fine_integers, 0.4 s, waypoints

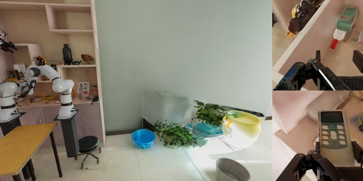R 354 436 93, 60 43 -68, 65 -75 9, 59. L 299 311 715, 61 -42 -67, 8 88 -47, 60. Camera -1484 -930 711, 95 -12 -29, -12 -99 0
35441,43580,9280,-25194,-9953,-11538,5906,29933,31089,71537,-1089,23921,-6422,5990

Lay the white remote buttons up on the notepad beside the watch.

38018,43897,5951,-25810,-8342,-11327,4044,29920,31111,71534,-1083,23914,-6425,6044
